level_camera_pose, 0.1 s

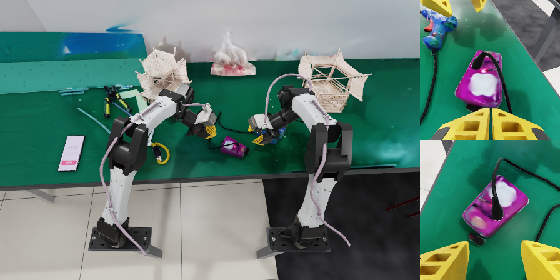R 169 825 471, -70 70 -14, -31 -12 94, 42. L 13 831 481, 81 51 -29, -30 -7 -95, 1. Camera 929, 0 88 48, 100 0 0
R542706368430570486469488594042 L503708370581551471470493405001

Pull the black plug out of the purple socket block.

R540706369428568483465486592039 L507707371582546467464498407000
